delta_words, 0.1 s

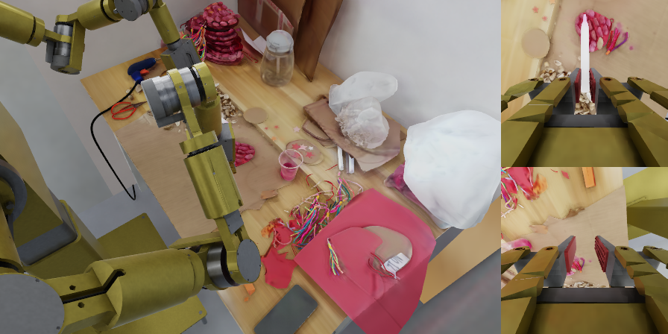R -87 726 494, -3 99 13, -97 0 -24, 29. L -142 768 790, 30 93 -19, -59 3 -81, 12. Camera 857, 0 81 59, 100 0 0

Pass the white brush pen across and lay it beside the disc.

R right 1 up 1 near 1 tipaway 0 open 1 L right 30 down 6 away 46 tipnear 1 ccw 15 tipright 1 close 6
